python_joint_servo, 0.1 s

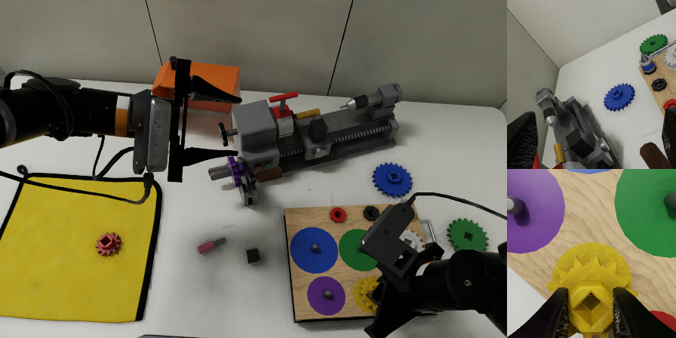R joints 10 63 -20 13 39 -52, 160 -240 96, 17 22 -96, 77 -63 0, 24. L joints -19 100 -61 89 -61 -26, 326 -2 276, 12 -96 -24, -88 1 -48, 67. Camera 6 -54 708, 51 3 -86, 6 -100 0
right.servo_j([0.180, 1.097, -0.353, 0.228, 0.684, -0.906])
right.gripper.move(0.024)
left.servo_j([-0.334, 1.748, -1.060, 1.553, -1.059, -0.459])
left.gripper.move(0.067)

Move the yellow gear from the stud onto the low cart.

right.servo_j([0.171, 1.103, -0.345, 0.243, 0.668, -0.917])
right.gripper.move(0.000)
